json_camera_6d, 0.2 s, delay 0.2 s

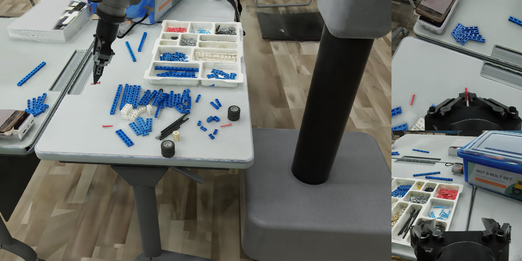R 121 -468 1255, -79 55 28, -17 -62 76, 88. L -255 -126 946, -34 77 54, -28 -63 73, 3. Camera 568, 0 -77 -64
{"right": {"position": [0.121, -0.468, 1.255], "rotation": [-0.593, -0.555, -0.584, -0.169, -0.623, 0.764], "gripper": 0.088}, "left": {"position": [-0.255, -0.126, 0.946], "rotation": [-0.896, -0.096, -0.433, -0.283, -0.628, 0.725], "gripper": 0.003}}

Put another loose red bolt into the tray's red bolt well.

{"right": {"position": [0.121, -0.468, 1.255], "rotation": [-0.593, -0.555, -0.584, -0.169, -0.623, 0.764], "gripper": 0.088}, "left": {"position": [-0.227, -0.164, 0.985], "rotation": [-0.920, -0.235, -0.314, -0.084, -0.664, 0.743], "gripper": 0.000}}
